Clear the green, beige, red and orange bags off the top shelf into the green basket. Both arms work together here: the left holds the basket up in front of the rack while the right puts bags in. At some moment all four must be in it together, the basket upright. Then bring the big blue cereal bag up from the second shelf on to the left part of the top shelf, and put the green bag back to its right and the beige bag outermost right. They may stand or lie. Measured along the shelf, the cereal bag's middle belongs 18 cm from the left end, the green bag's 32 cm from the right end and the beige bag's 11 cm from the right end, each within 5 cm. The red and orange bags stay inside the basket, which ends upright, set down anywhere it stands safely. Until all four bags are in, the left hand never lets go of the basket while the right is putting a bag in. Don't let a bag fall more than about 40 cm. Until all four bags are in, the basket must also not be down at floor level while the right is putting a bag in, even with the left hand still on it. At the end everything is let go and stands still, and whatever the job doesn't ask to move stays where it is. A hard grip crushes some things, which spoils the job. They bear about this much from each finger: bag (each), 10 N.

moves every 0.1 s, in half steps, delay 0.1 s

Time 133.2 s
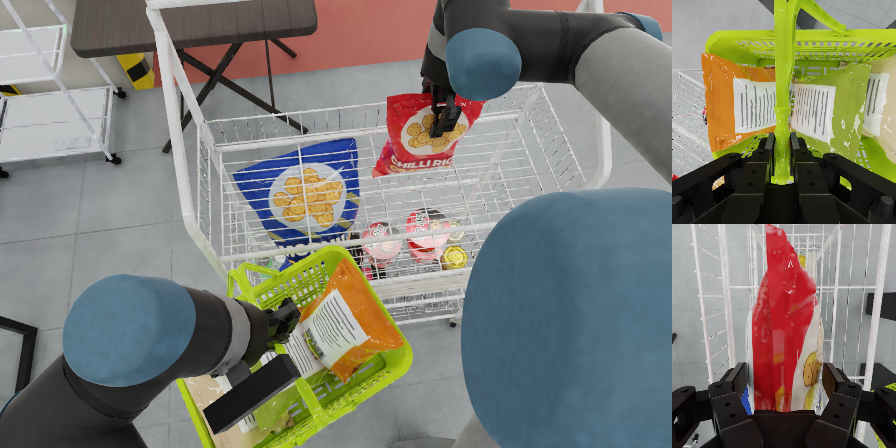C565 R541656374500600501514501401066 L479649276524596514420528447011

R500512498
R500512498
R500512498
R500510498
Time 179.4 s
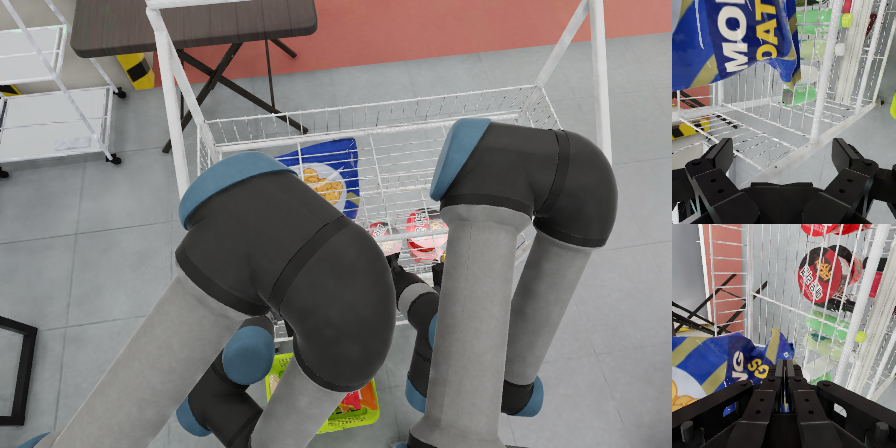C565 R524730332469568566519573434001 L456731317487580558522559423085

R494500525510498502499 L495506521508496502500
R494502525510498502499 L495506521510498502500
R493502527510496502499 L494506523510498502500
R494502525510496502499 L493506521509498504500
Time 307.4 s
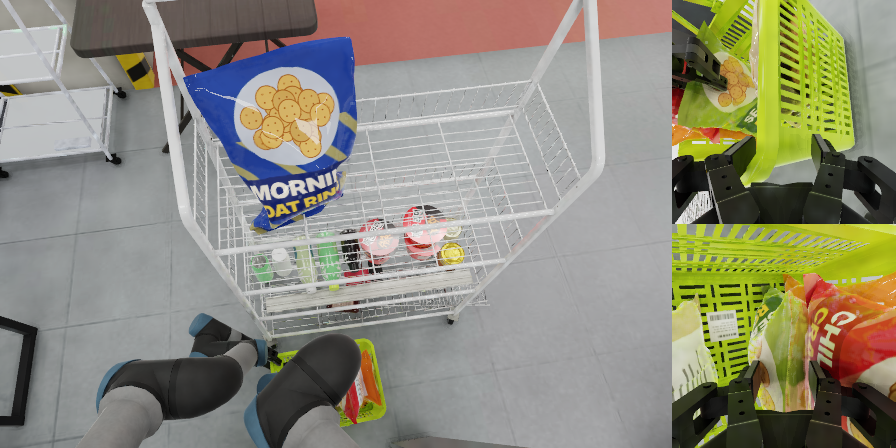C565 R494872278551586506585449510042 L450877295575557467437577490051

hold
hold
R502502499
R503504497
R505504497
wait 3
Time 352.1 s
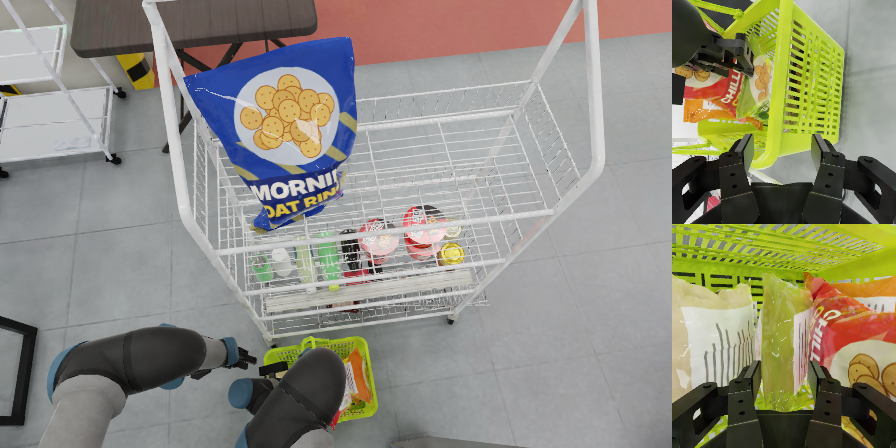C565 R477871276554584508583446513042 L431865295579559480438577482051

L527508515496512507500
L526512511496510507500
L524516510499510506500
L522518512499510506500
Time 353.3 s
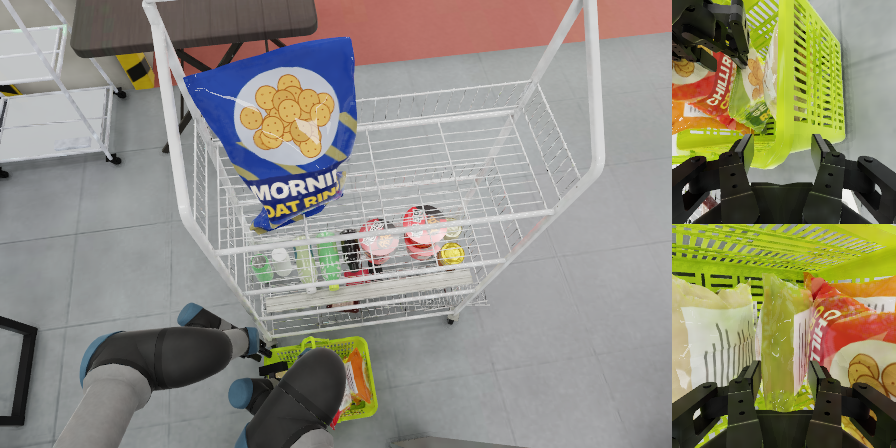C565 R477871276554584508583446513042 L441871301570564468430570488051

L512512493
L510510492
L508510492
L506510491
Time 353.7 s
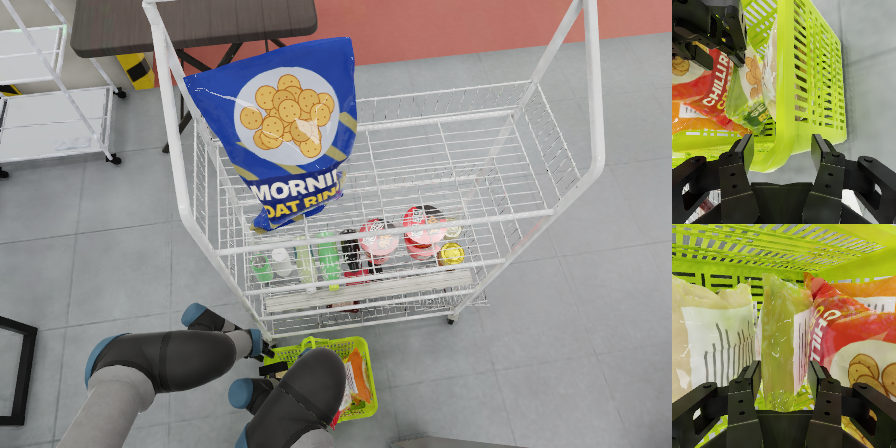C565 R477871276554584508583446513042 L443872301569565467429570489051

L508510492
L508508492
L506508491
L506508491
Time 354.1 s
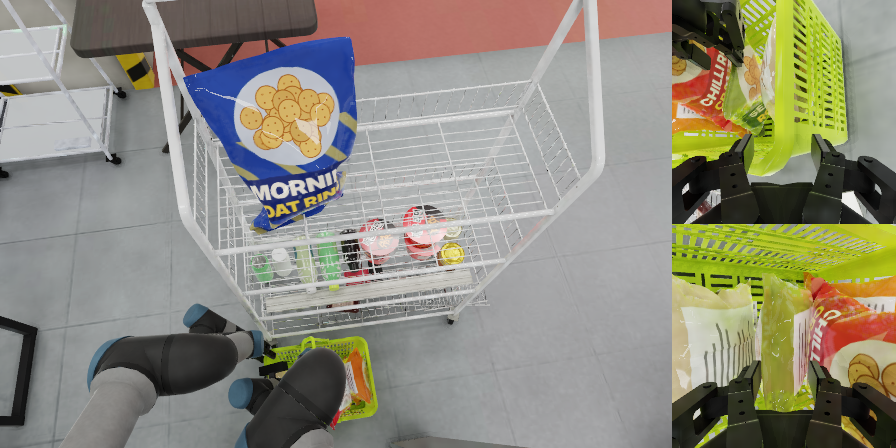C565 R477871276554584508583446513042 L444873301569565467429570489051

L506508491
L506506493
L503506495
L501506494
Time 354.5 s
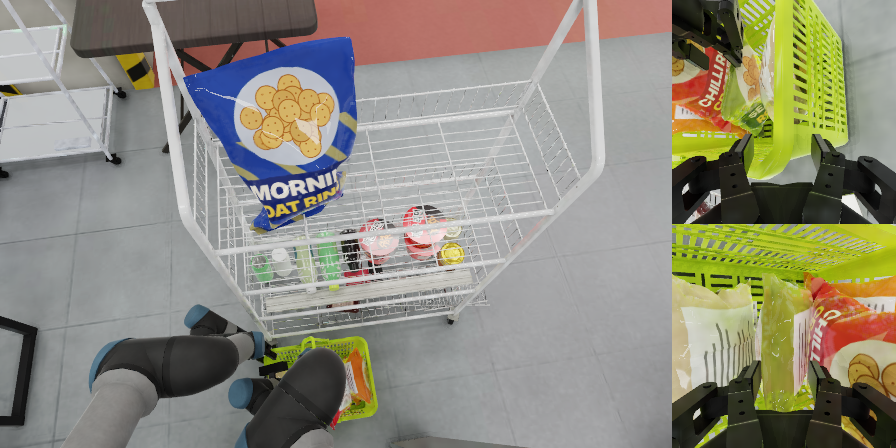C565 R477871276554584508583446513042 L445874300569565467429570489051

L501508494
L501508494
L499508494
L499508494
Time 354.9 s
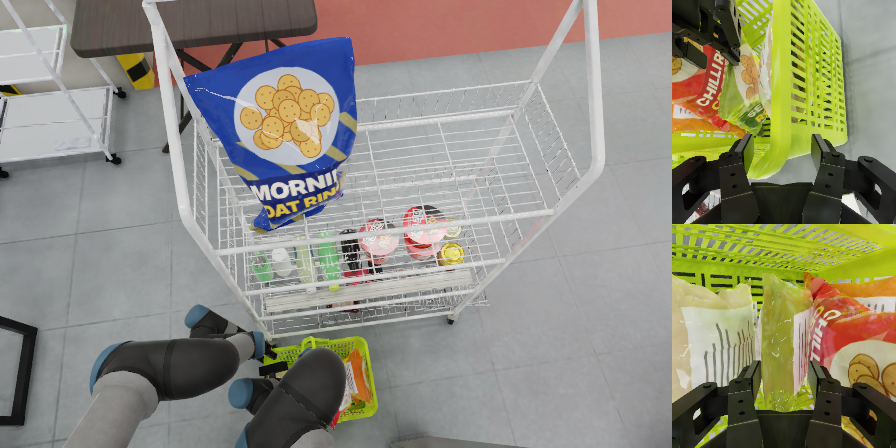C565 R477871276554584508583446513042 L445875300569565467429570489051

L499508494
L499508494
L499506494
L499506494
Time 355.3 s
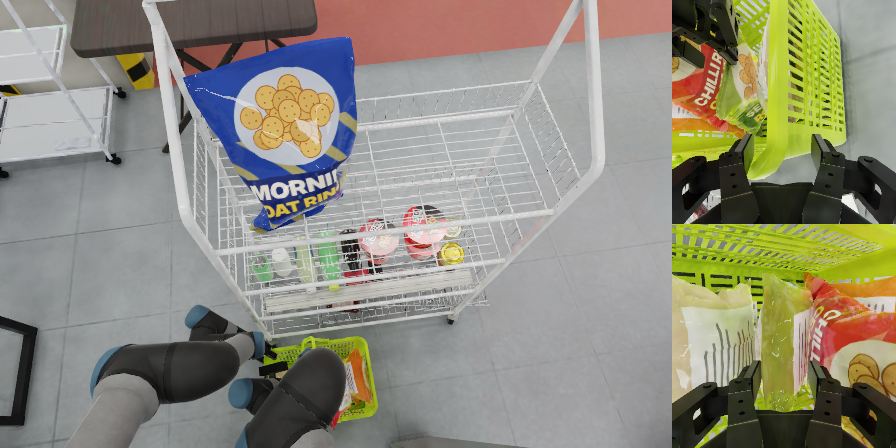C565 R477871276554584508583446513042 L445876300569565467429570489051

L499504494
L499504494
L499502494
L499502496
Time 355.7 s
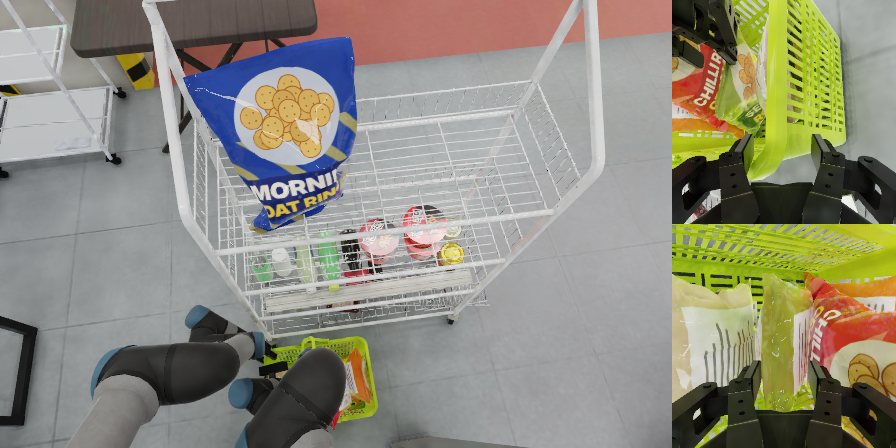C565 R477871276554584508583446513042 L445876300569565467429570489051

L499502496
hold
hold
hold
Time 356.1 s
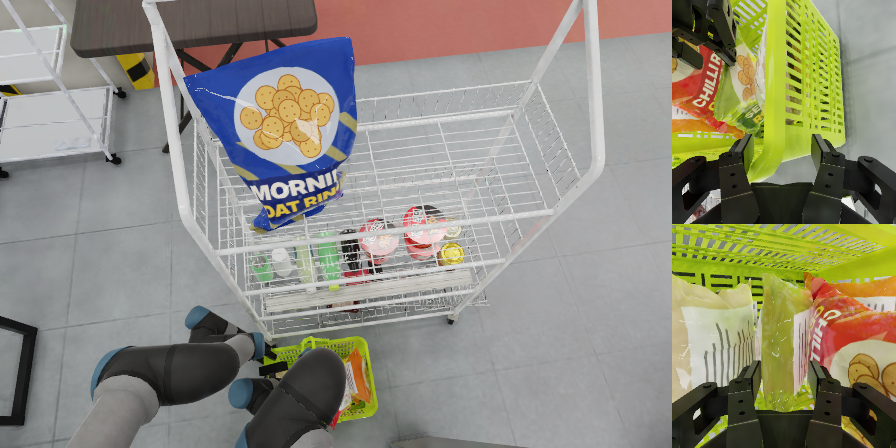C565 R477871276554584508583446513042 L444876300569565467429570489051

R504496501
R508494502
R510490502500500502500
R509490504
R509488506
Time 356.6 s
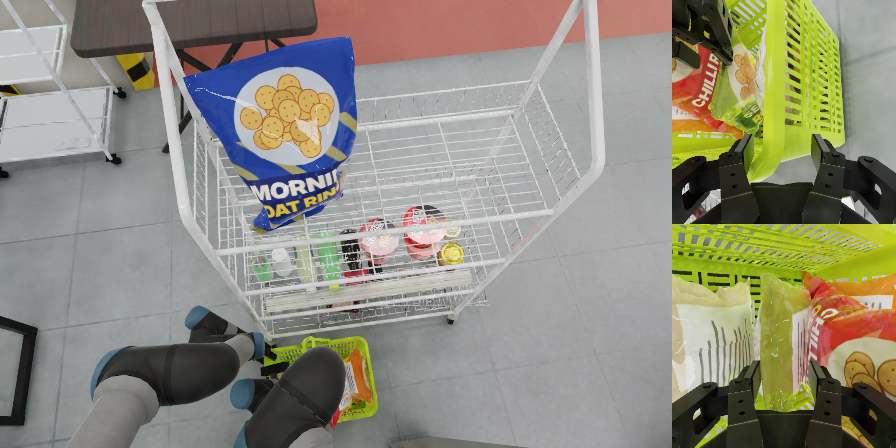C565 R478870276553584508583446513042 L444876300569565467429570489051

R509488506500502502500
R509486506499502504500
R508486508
R508488508
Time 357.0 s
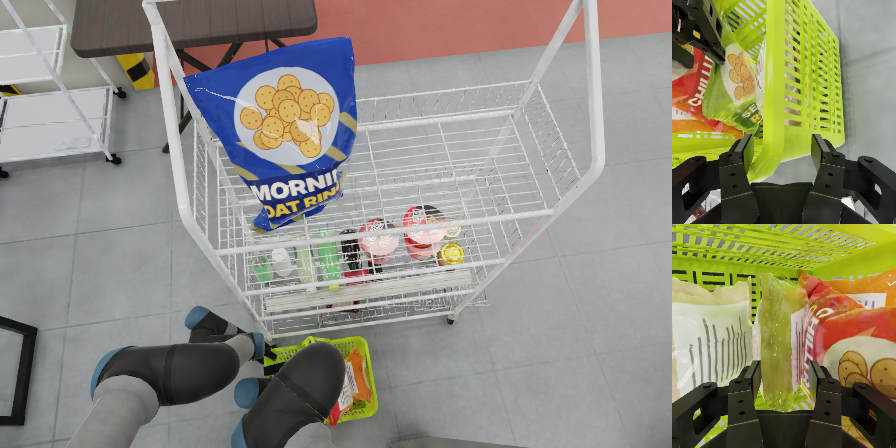C565 R480868276552585507584447513042 L444876300569565467429570489051

R508488508501500502500
R504490507
R501492506
R496496507
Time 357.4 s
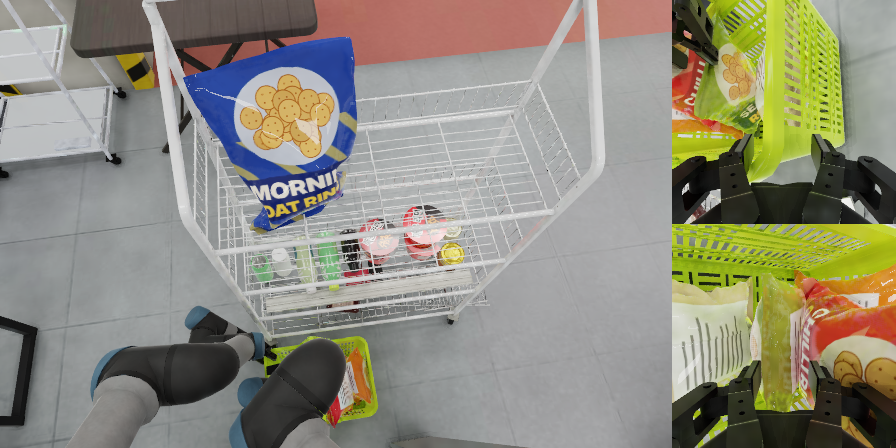C565 R482867276551585508584448513042 L444876300569565467429570489051

R496496507
R496496507
R499496506
R499498504
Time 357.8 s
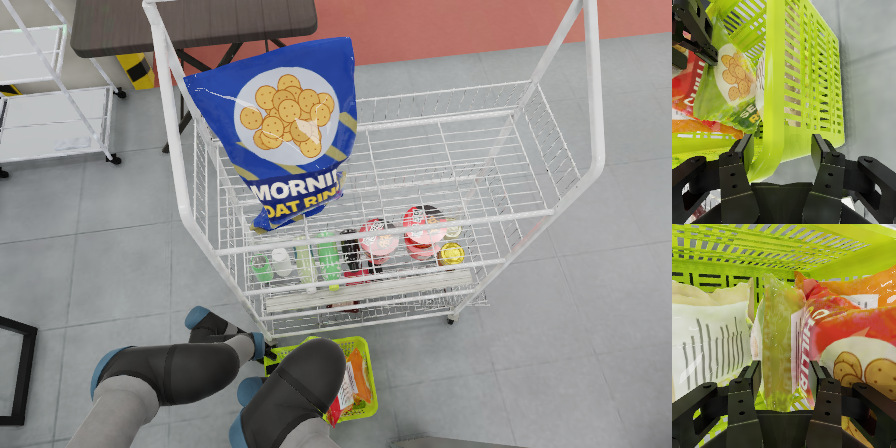C565 R482867277551585508584448513042 L444876300569565467429570489051

hold
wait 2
R503496503
R508492502500500502500
R510490502
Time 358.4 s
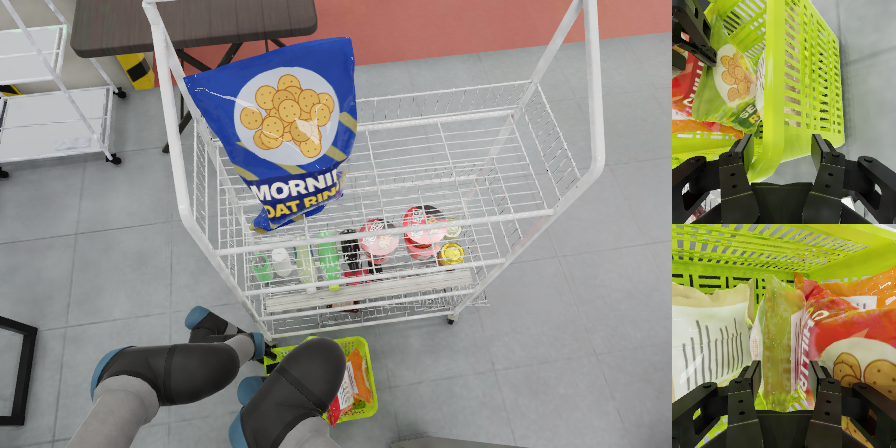C565 R482866277551586508585448513042 L444876300569565467429570489051

R510490500
R510490500500500502500
R512490501
R512490501499500504500
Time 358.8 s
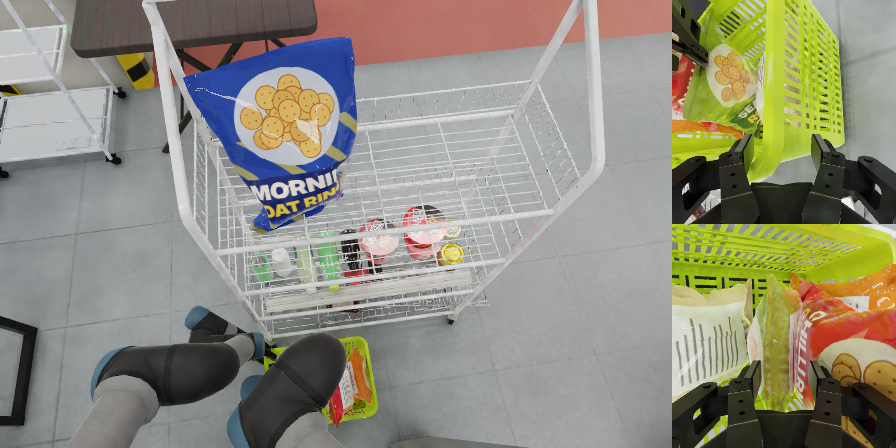C565 R484865277550586508585449513042 L444876300569565467429570489051

R512492501
R512492501
R512492501500500502500
R508494500
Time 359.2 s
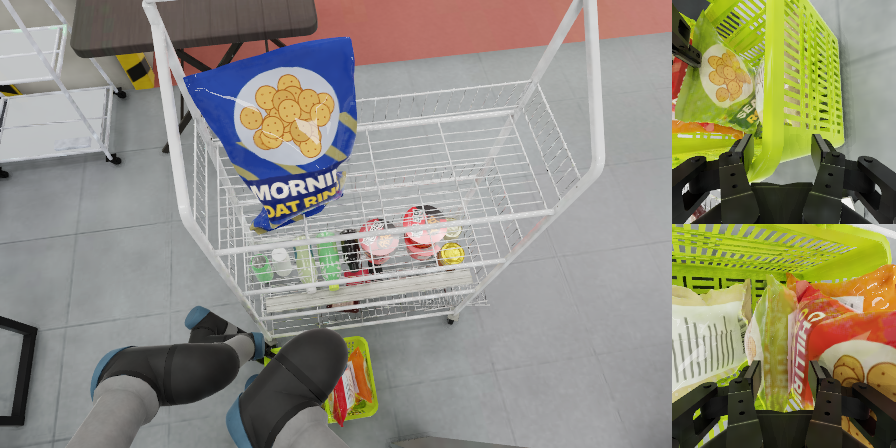C565 R486863278549587508586451513042 L444876300569565467429570489051

R504498499
hold
hold
hold
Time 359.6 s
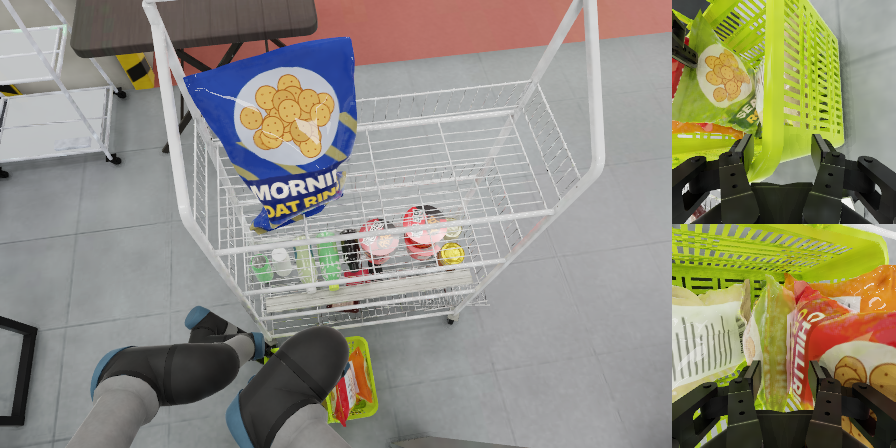C565 R486862278548587508586451513042 L444876300569565467429570489051

hold
hold
hold
hold
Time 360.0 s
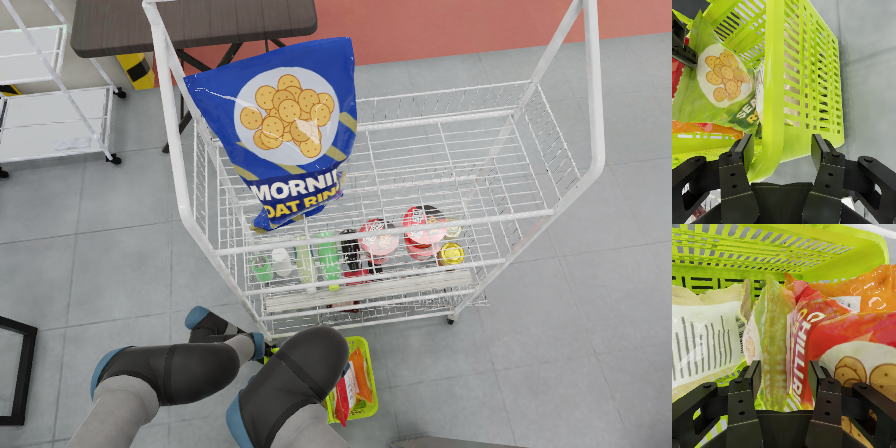C565 R486862278548587508586451513042 L444876300569565467429570489051

R506500499500500502500
R509498498499500506500
R510498500499500506500
R508496500499500506500
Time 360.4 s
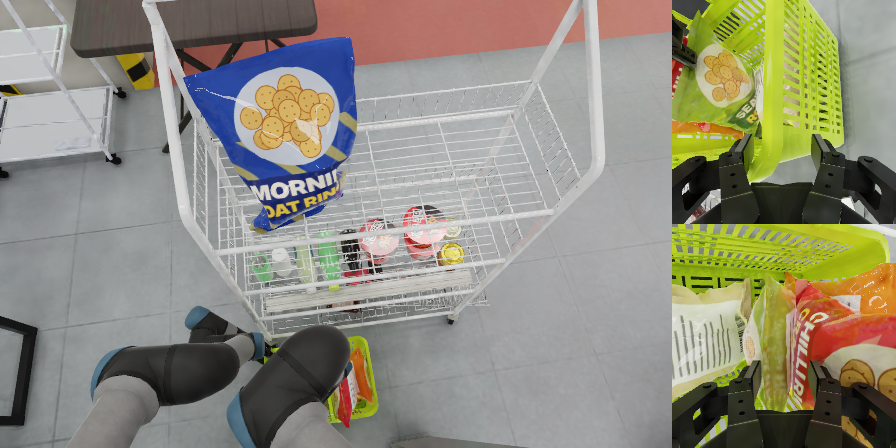C565 R487862278546588507587453513042 L444876300569565467429570489051

R508498502
R508496500499500506500
R508498502
R508498502499500504500
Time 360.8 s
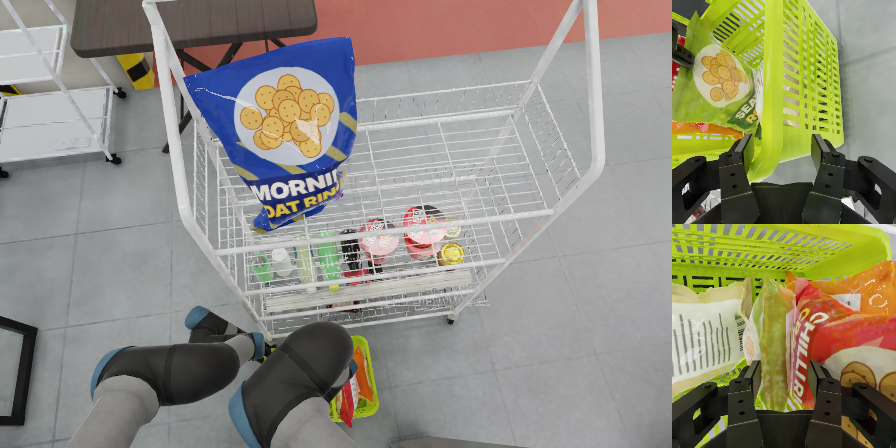C565 R489862278543590507589456514042 L444876300569564467429570489051

R506498501499500504500
R506498499
R506498499
R506498501500500502500
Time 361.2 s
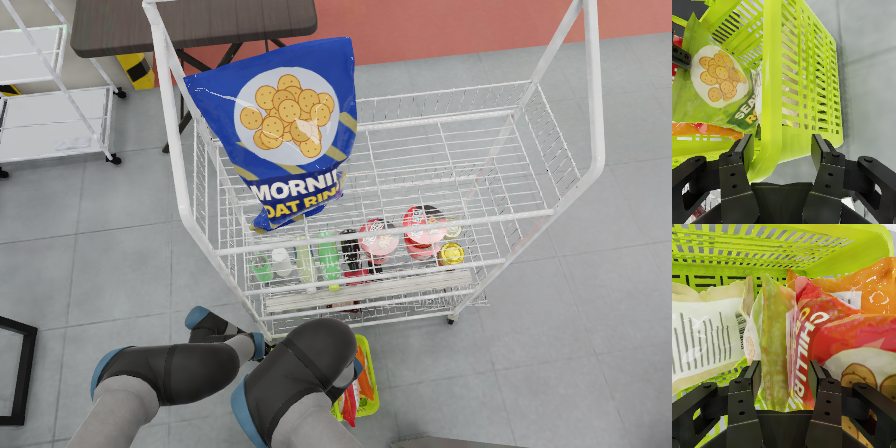C565 R490862278541591506590458514042 L444876300569564467429570489051

R506498501
R506498499499500504500
R508498500
R508496500499500504500
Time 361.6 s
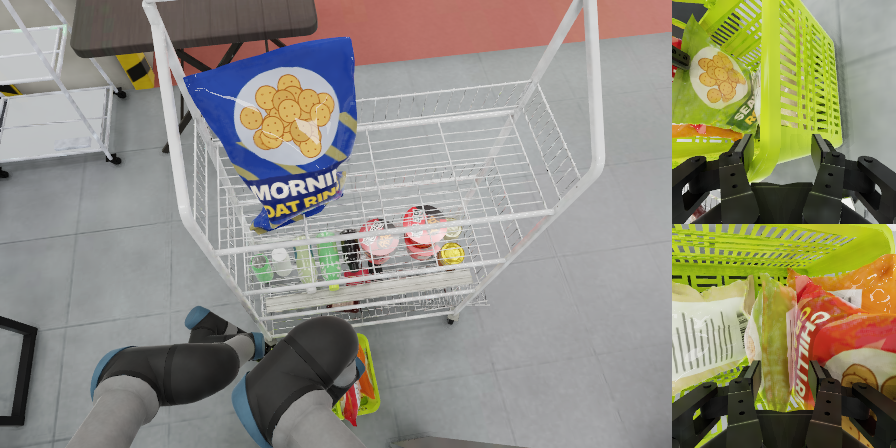C565 R490861279539592506591460514042 L445876300569564467429570489051

R509498498
R509498496500500502500
R511500497
R509500496
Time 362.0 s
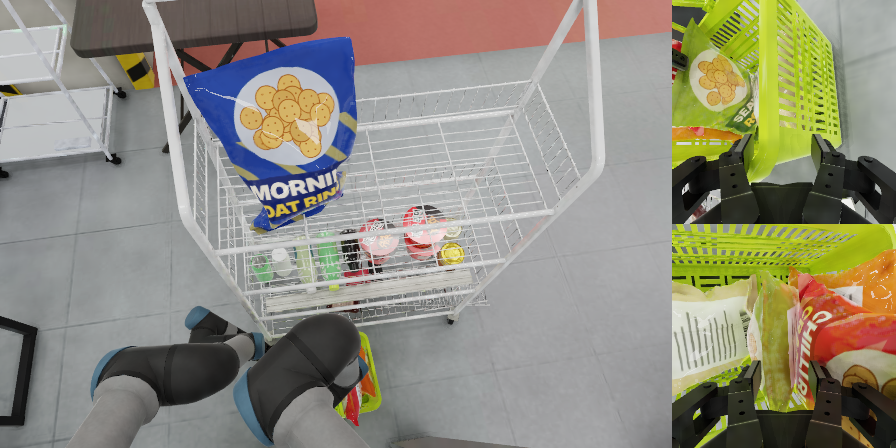C565 R491861279537593506591462514042 L445876300569564467429570489051

R509500496
R508500494
R508500494
R508500494
R508500494
R508500494
R507502496
R507502496
R508500494
R506500493
R505500495
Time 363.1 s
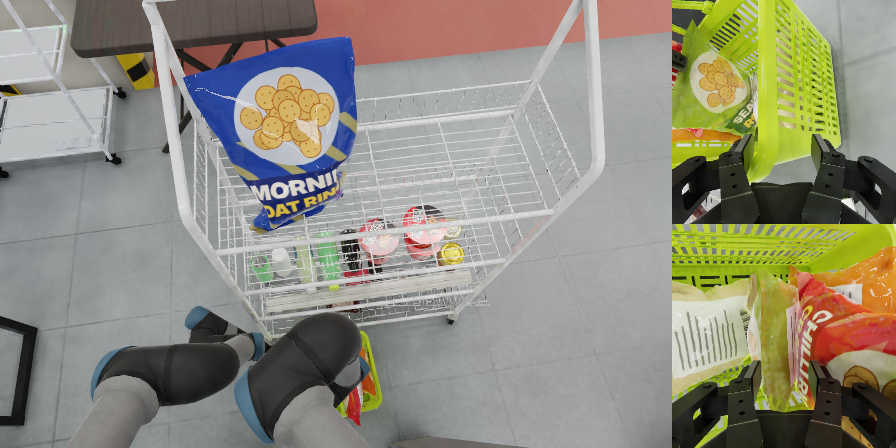C565 R491861279537593506592462514042 L445876300569564467430570489051

R505502495
R505502495
R503504497
R503506497499498496500
R499510498500496492500
R496512499503494488500
R494514499503494488500
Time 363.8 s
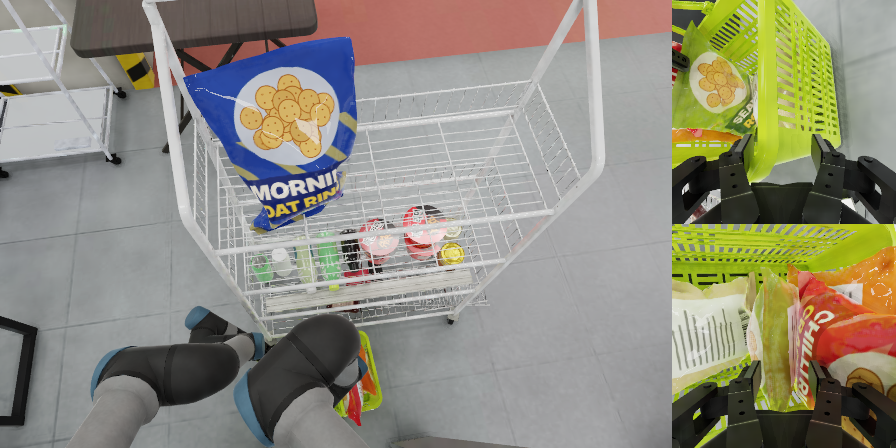C565 R491862279540591506590459515042 L445876300569564467429570489051

R496516499502496490500
R499516498502498492500
R499516498502498492500
R499512496
